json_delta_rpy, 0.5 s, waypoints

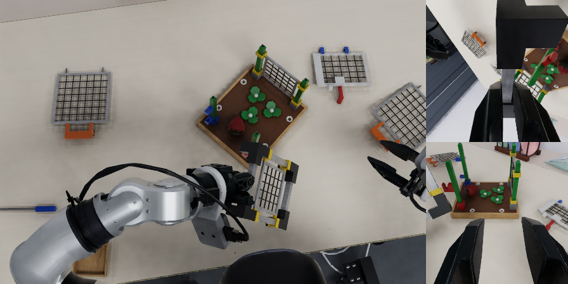R 268 -238 175, 69 67 -29, 70 -72 0, 33. L 231 -3 223, 24 -65 -72, 31 76 -57, 9. Camera 81 62 938, 29 -2 -96, -8 -100 0

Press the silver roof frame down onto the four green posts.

{"right": {"position": {"x": 0.2, "y": 0.0, "z": 0.3}, "rotation": {"roll": 0.0, "pitch": 0.0, "yaw": 0.1}, "grip": 0.40}, "left": {"position": {"x": 124.6, "y": 13.0, "z": 48.1}, "rotation": {"roll": -36.8, "pitch": 0.0, "yaw": 29.8}, "grip": 0.00}}
